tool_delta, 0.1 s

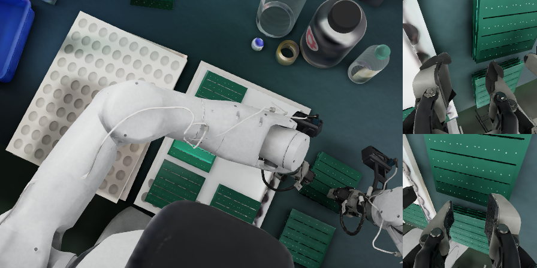R 320 1191 34, -33 93 18, 82 38 -43, 37. L 230 1190 85, 33 93 -18, 82 -37 -43, 38. Camera 1255, 0 99 15, 100 0 0

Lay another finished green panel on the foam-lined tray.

R514513494499501501499 L512514505500500501499
